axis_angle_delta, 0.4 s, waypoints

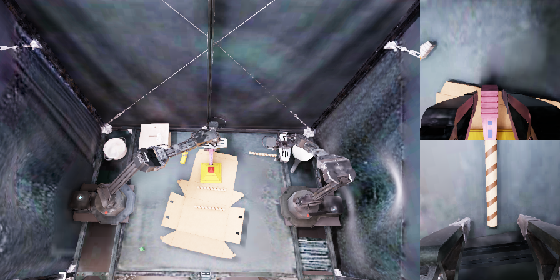R 281 -376 23, 3 28 -96, 100 -10 0, 55. L 299 -17 32, 12 1 -99, -1 -100 -1, 31. Camera -224 7 1250, 43 -1 -90, 1 -100 2

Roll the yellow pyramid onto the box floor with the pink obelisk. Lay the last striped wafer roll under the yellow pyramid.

right position: -0.3 -0.1 -1.0; rotation: -0.49 0.56 0.66 0.4; gripper: 0.0
left position: -0.3 0.0 -0.2; rotation: 0.20 0.08 -0.98 0.1; gripper: 0.0
